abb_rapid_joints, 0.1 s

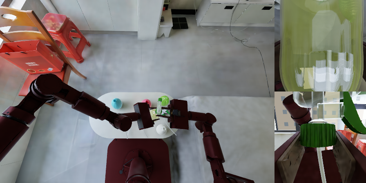R joints 116 -93 -74 -62 92 103 -116, 366 -104 429, 9 98 19, 100 -10 2, 30. L joints -5 104 50 -85 -161 -29 -116, 379 -110 276, 18 -76 -62, 97 23 0, 63. Base. Head 0 70. Camera 271 1 977, 34 0 -94, 0 -100 0
T_ROB_R: MoveAbsJ [115.9,-93.2,-74.0,-62.0,91.9,102.6,-115.6], vmax, fine, tool0;
T_ROB_R: g_MoveTo 30.2;
T_ROB_L: MoveAbsJ [-4.9,103.7,50.2,-85.3,-160.7,-29.4,-115.7], vmax, fine, tool0;
T_ROB_L: g_MoveTo 62.9;
Set_base [0.0,0.0,0.0];
Set_head [0.1,70.0];

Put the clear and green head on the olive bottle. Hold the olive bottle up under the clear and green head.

T_ROB_R: MoveAbsJ [117.8,-92.5,-73.8,-54.7,93.1,104.2,-120.4], vmax, fine, tool0;
T_ROB_R: g_MoveTo 0.0;
T_ROB_L: MoveAbsJ [-6.3,103.8,50.2,-86.8,-161.9,-29.9,-115.6], vmax, fine, tool0;
T_ROB_L: g_MoveTo 22.8;
Set_head [0.0,70.0];
